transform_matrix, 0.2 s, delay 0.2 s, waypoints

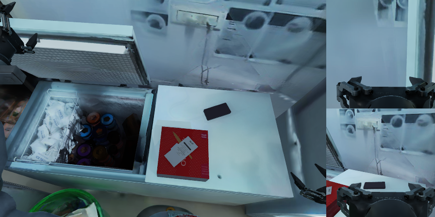R 306 -450 312, 88 37 -29, 38 -92 -1, 103. L 590 526 655, 100 1 0, 0 0 -100, 103. Camera 99 47 1011, 50 5 -86, 10 -99 0
right matrix: 0.273 0.381 0.883 0.306 0.103 -0.924 0.367 -0.450 0.956 -0.009 -0.292 0.312; gripper: 0.103
left matrix: 0.009 0.001 1.000 0.590 -1.000 -0.001 0.009 0.526 0.001 -1.000 0.001 0.655; gripper: 0.103

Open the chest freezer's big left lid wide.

left matrix: 0.007 0.008 1.000 0.563 -1.000 0.000 0.007 0.524 0.000 -1.000 0.008 0.676
